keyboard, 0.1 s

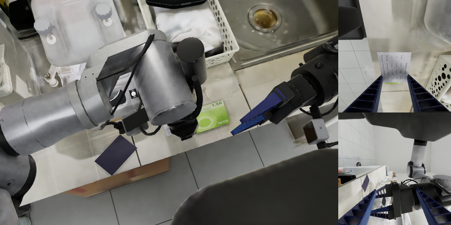R 137 552 159, -82 0 -57, 0 -100 0, 81. L 33 645 209, 13 99 9, -34 -4 94, 49. Camera 724, 0 95 32, 100 0 0

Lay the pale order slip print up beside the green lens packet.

L> a4 f19 s1 k2 j2 x6
